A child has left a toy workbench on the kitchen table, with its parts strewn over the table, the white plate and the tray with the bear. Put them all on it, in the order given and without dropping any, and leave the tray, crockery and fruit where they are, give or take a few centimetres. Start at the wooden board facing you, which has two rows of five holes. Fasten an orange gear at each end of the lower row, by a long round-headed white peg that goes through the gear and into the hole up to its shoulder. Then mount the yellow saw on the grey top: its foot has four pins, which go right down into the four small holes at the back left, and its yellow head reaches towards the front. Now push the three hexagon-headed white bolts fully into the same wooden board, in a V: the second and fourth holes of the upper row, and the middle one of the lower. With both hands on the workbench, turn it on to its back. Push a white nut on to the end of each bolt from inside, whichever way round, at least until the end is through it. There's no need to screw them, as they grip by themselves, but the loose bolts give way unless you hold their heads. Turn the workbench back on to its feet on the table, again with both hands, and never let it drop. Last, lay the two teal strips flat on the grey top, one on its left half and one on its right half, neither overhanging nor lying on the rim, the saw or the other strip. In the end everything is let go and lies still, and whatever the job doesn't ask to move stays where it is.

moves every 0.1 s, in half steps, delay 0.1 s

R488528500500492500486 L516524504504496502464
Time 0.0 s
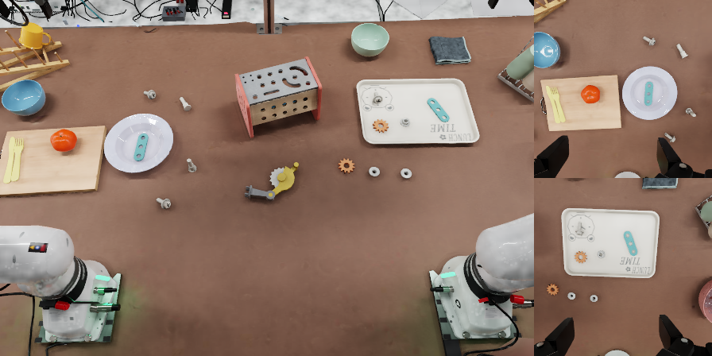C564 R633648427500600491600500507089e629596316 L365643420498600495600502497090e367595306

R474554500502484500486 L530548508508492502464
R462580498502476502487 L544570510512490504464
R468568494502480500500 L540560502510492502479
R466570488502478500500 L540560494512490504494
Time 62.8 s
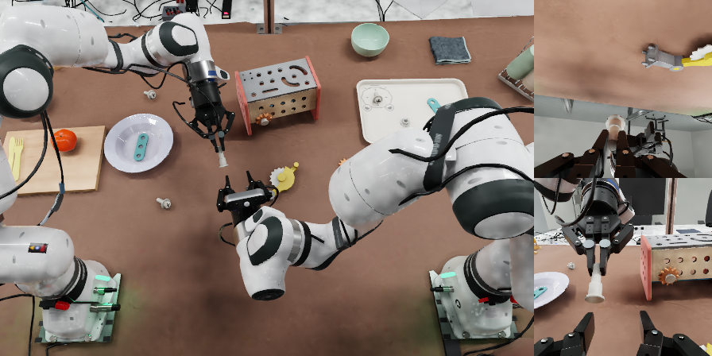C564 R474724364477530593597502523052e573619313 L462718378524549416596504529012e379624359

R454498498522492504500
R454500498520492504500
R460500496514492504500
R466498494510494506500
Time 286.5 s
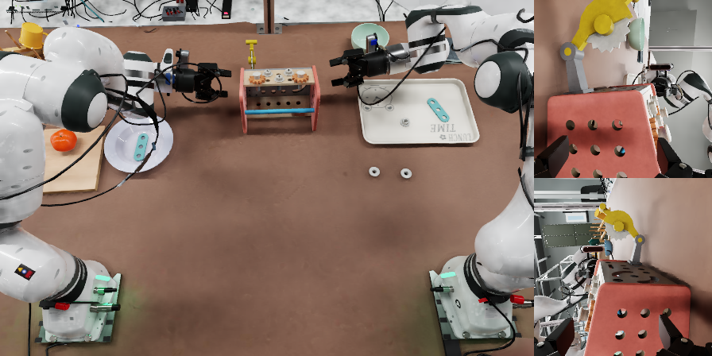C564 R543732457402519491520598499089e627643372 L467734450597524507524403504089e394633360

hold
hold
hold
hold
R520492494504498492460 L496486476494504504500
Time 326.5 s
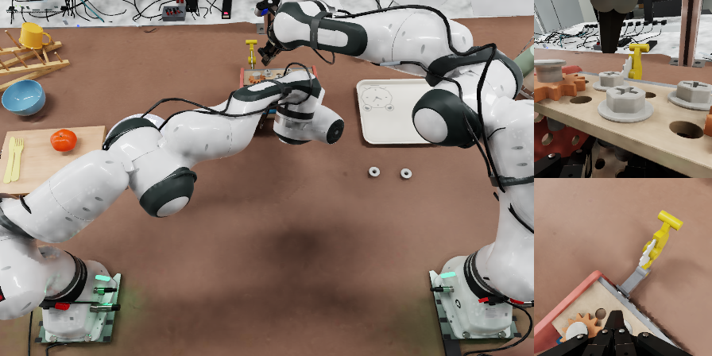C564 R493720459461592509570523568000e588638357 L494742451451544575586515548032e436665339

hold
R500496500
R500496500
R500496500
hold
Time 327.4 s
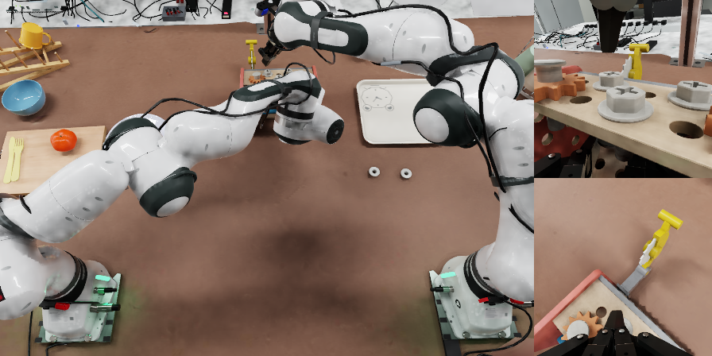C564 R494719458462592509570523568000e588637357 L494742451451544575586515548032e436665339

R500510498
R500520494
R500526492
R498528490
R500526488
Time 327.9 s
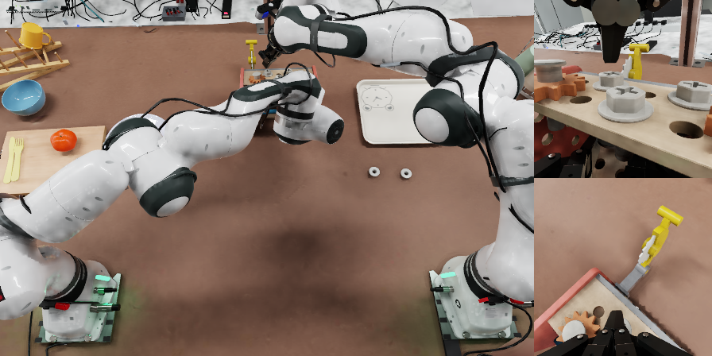C564 R494722458462592509570523567000e588637357 L494742451451544575586515548032e436665339

R500526488
R502526486
R504528482
R504534478
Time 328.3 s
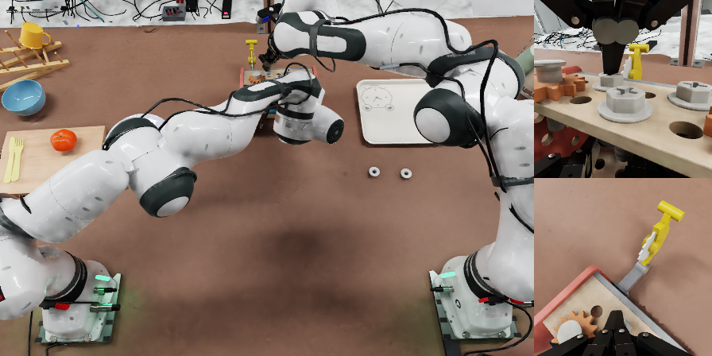C564 R494724457461592511571522567000e588637356 L494742451451544575586515548032e436665339

R504534478
R506538476496496498500
R506544472494494498500
R508550470494494498500
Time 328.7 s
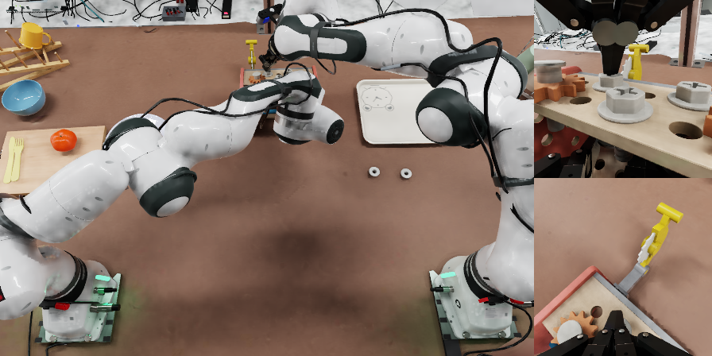C564 R494724457461591512571522567000e589636356 L494742451451544575586515548032e436665339

R508554468494494496500
R510554466492494496500
R510554466492494496500
R510554466492494496500
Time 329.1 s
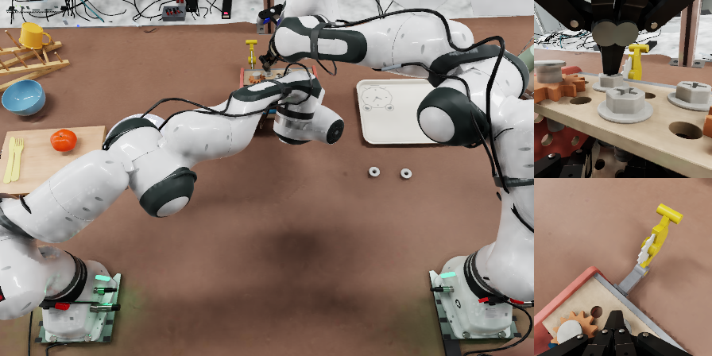C564 R494724457460591514571521567000e589635355 L494742451451544575586515548032e436665339

R510554466490494496500
R510556466490494496500
R510556466490494496500
R510556466490494496500
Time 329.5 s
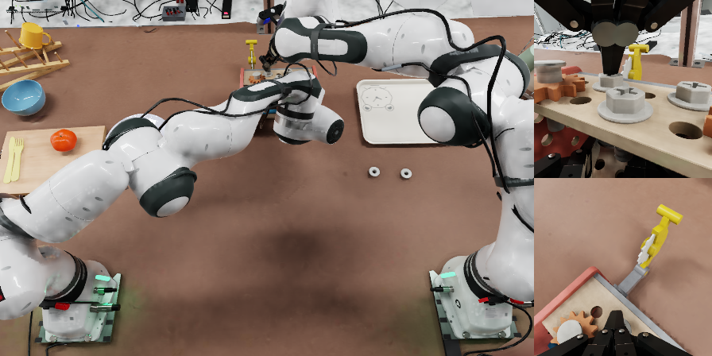C564 R494724457460591514571521567000e589635355 L494742451451544575586515548032e436665339

R510556466490494494500
R510554466490494494500
R508556466490494494500 L500496502
R510556466490494494500 L500492504
R510556466490494494500 L500488506502500500490
R510556466490494494500 L500488506
R510556466490494494500 L500492504
R510556466490494494500 L498494504
R510556468490494494500 L498496502
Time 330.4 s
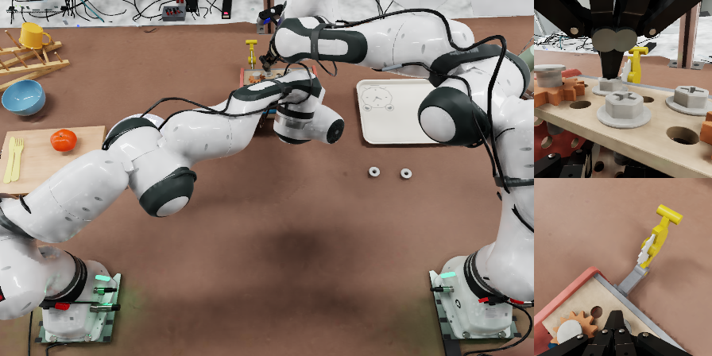C564 R494724457460590514571521567000e589635355 L494741451451544575587515548032e436665339

R510556466490494494500 L498496502
R510556466490494494500 L498496502
R510556466490494494500 L498496502
R510556466490494494500
R510554468490494494500
R508554466490494494500
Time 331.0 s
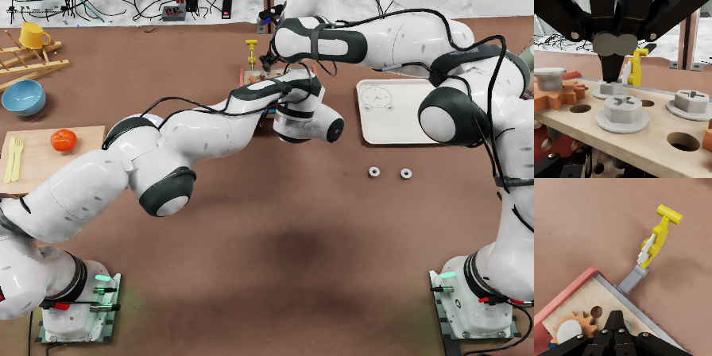C564 R494724457460590514571521567000e589635355 L494741451451544575586515548032e436665339

R510556466490494494500
R510556468490494494500
R508546472490494494500 L500506496
R506536476490494494500 L500514494498500502490
R506526480490494494500 L500512494
R504518484490494494500 L500512494
R504508488490494494500 L500512494
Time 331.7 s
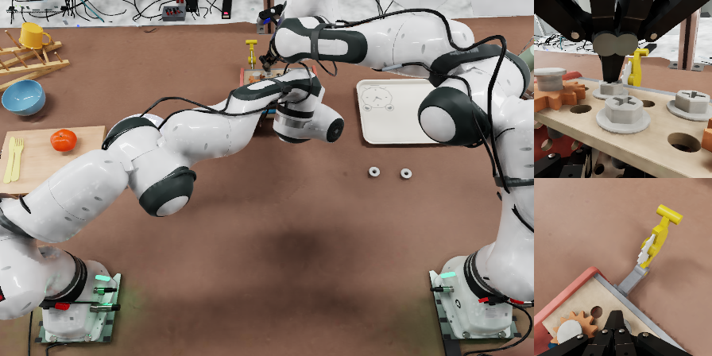C564 R494724457460591514571521567000e589635355 L494741451451543575586515548032e436665339

R502500494490494496500 L500512494
R500494500492496496500 L500512494
R498488506494496496500 L502510494
R496484512 L502508494
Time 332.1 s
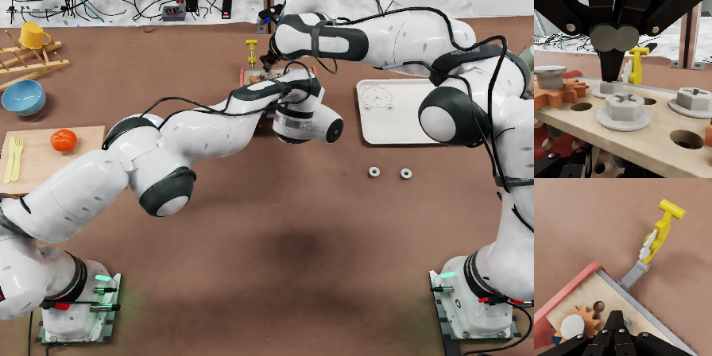C564 R495724456461592511570522568000e589635355 L494741451451543575586515548032e436665339

R494482516 L502504496
R494484518
R494486518
R494490518
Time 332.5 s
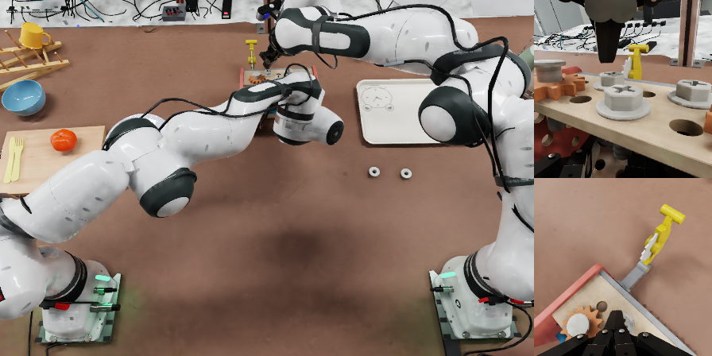C564 R495720456462592510569522569000e589635355 L494742451451543575586516548032e436665339

R494496516
R494502514
R494506514
R494506512
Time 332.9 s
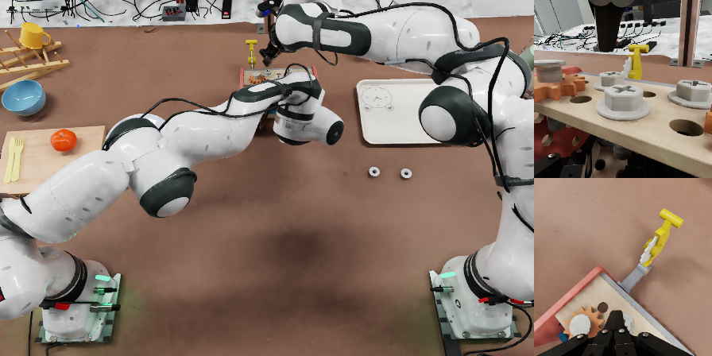C564 R495719457462592510569522569000e590635356 L494742451451543575586516548032e436665339

R492502516
R492496516
R492488514
R494486508
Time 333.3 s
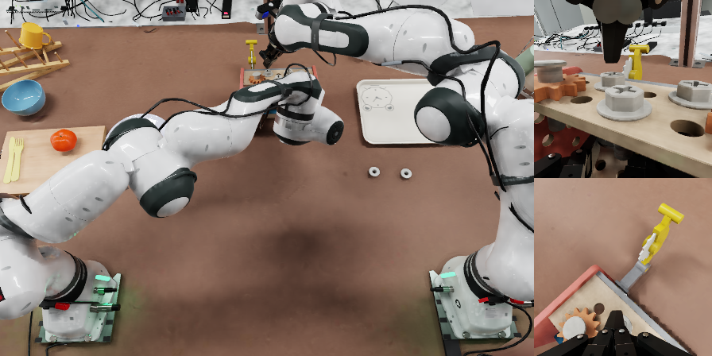C564 R495721457463592508570522568000e589637357 L494742451450543575586516548032e436665339

R496488502
R498492498
R500498496
R500500496
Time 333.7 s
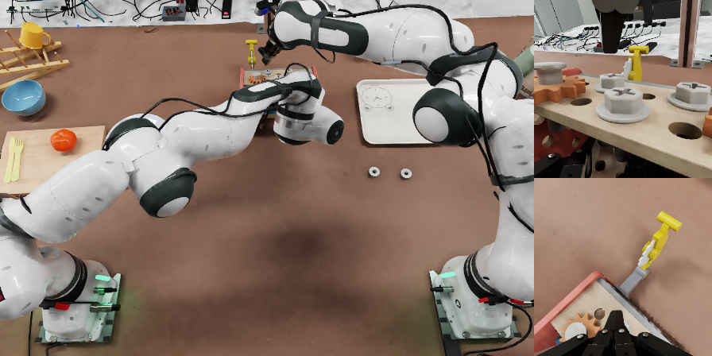C564 R494719459462592509570522568000e589638357 L494742451450543575586516548032e436665339

R500502496
R502502496
R502500496
hold
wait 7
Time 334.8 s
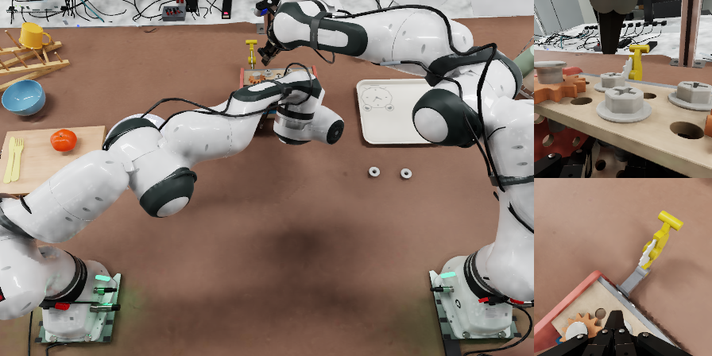C564 R493720459462592509570522568000e588638357 L494742451450544575586516548032e436665339

hold
hold
hold
hold
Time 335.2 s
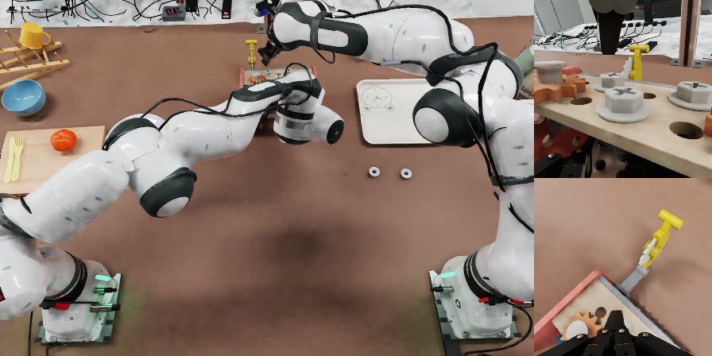C564 R494720458462592509570522568000e588638357 L494742451450544575586516548032e436665339

hold
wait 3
R498512500
R498522496
R498528494
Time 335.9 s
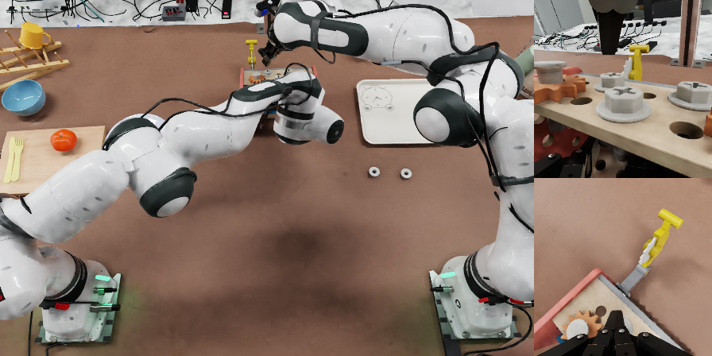C564 R494720458462592509570522568000e589637357 L494742451450544575586516548032e436665339

R498530492
R496528490
R496526488
R496526486
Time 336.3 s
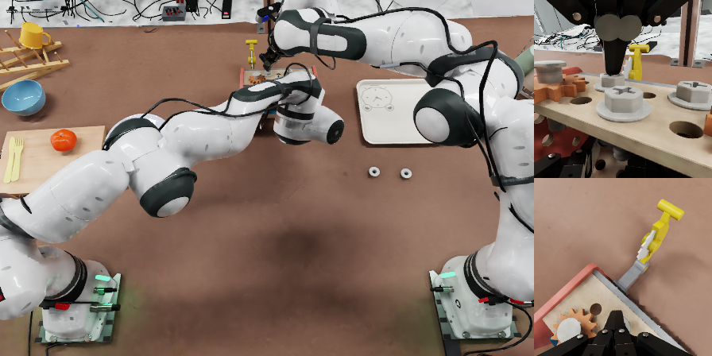C564 R495724457463592509570522568000e588637357 L494742451450544575586516548032e436665339

R500528482
R500534478
R500534478
R502538474
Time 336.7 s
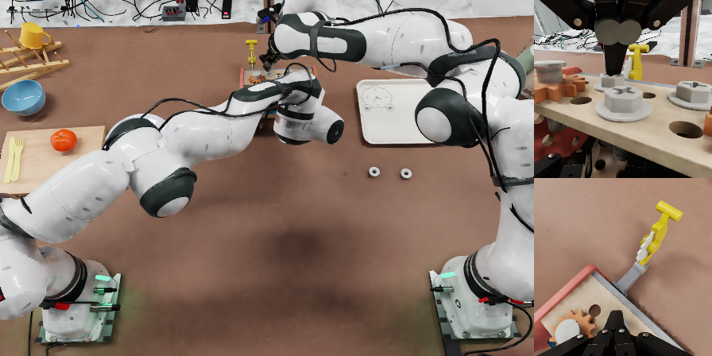C564 R494724457462592511571521568000e589636356 L494742451450544575586516548032e436665339

R502544472494496500500
R504548468494496500500
R504554466494496500500
R504554466492496500500
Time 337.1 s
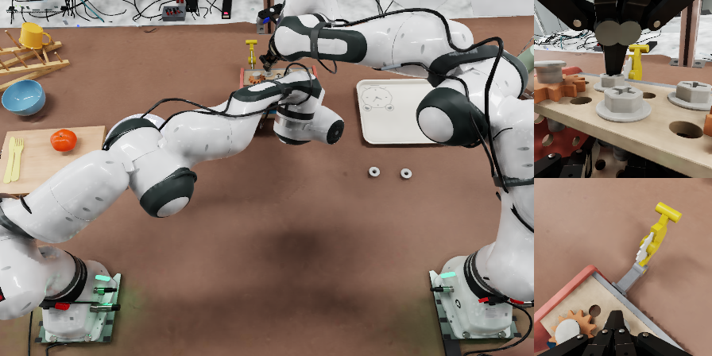C564 R494724457462591513571520567000e589635356 L494742451450544575586516548032e436665339

R504554466492496500500
R504554466490494498500
R504554466490494498500
R504554466490494498500
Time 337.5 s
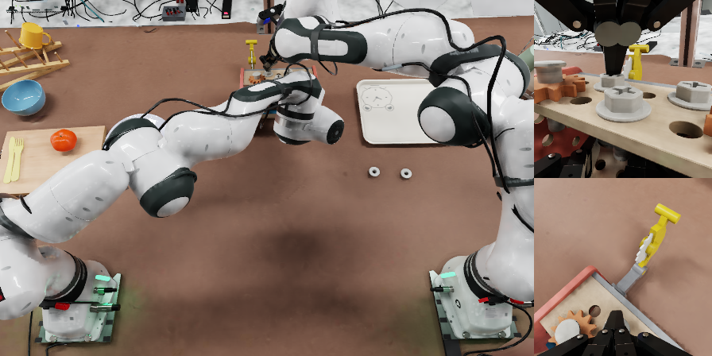C564 R494724457461591514571520567000e589635355 L494742451450544575586516548032e436665339

R504554466490494498500
R504554466490494498500
R504554466490494498500
R504554466490494498500
R504554466490494498500 L502498504
R504554466490494498500 L502496508
R504554466490494498500 L502490508502500502490
R504554466490494498500 L500492506
R504554466490494498500 L500494504
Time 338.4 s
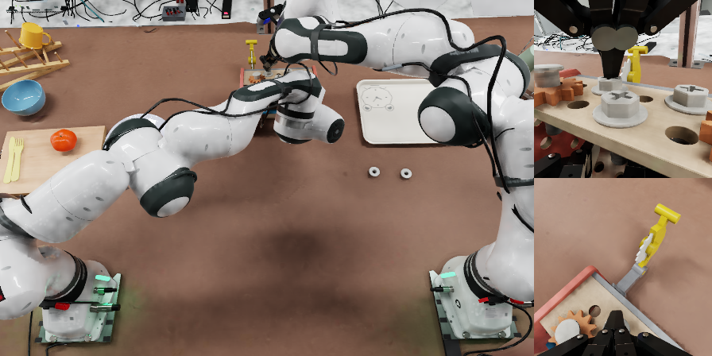C564 R494724457461591514571520567000e589635355 L494741451451544575586516548032e436666339

R504554466490494498500 L500496502
R504554466488494498500
R504554466488494498500
R504554466488494498500 L500496502
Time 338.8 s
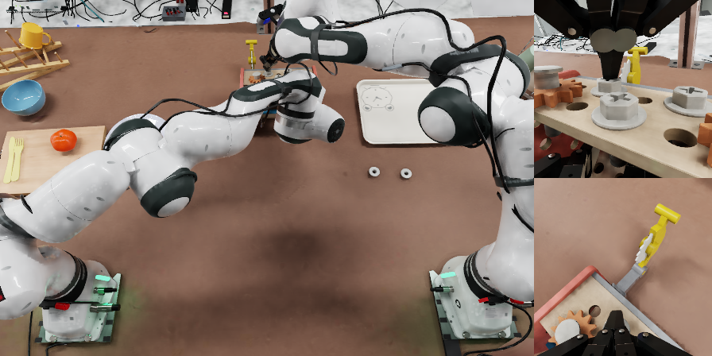C564 R494724457461591514571520567000e589635355 L494741452450543575586516548032e436666339

R504554466488494498500 L500496502
R504554466488494498500
R504554466488494498500
R504554466488494498500
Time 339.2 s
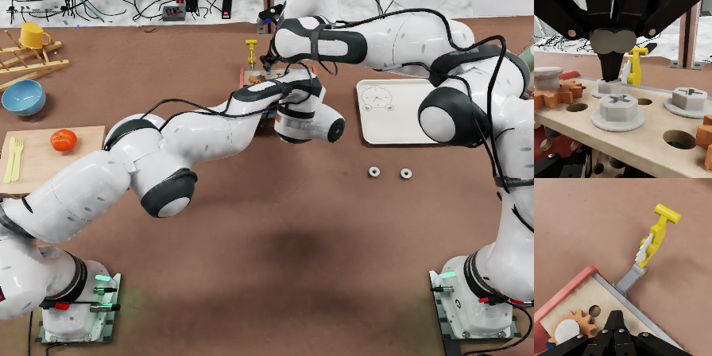C564 R494724457461591514571520567000e589635355 L494741452450543575586516548032e436667339

R504554466488494498500
R504554466488494498500
R504546470488494498500 L498502496
R502536474488494498500 L498506492498502498490
R502526478488494498500 L500508492
R500518484488494498500 L500506492
R500508488488494498500 L500506492
R498500492490494498500 L500506492
R496494500492496500500 L500506492
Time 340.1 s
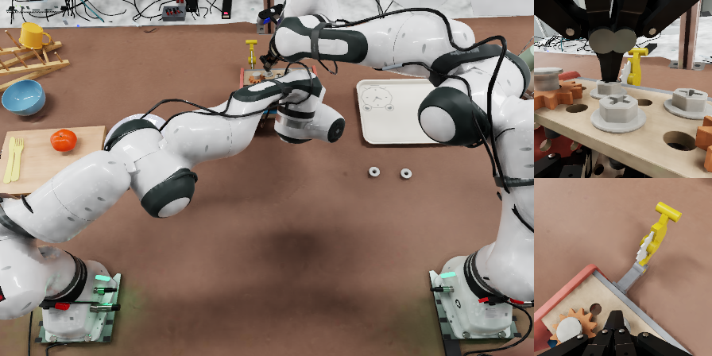C564 R495724457462591513571520567000e589635355 L494741452450543575586516548032e436667339

R494490506494496500500 L500506492
R492486510 L498506492
R492482516 L496502492
R492482518 L494498494
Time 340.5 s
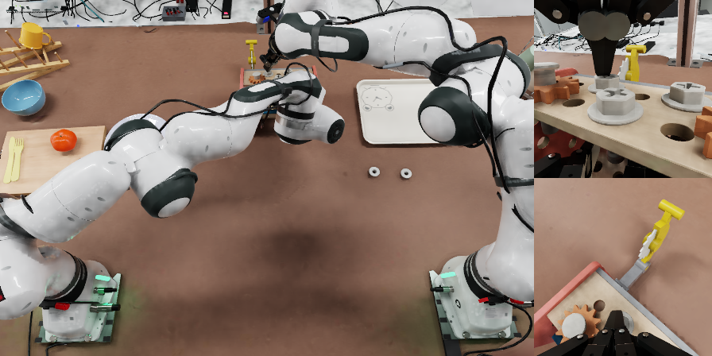C564 R495723456462592511571521568000e589635355 L495742452451544575587516547032e436667339

R494482520 L496494496
R494488520 L496494498
R494494516 L498496498
R494500514
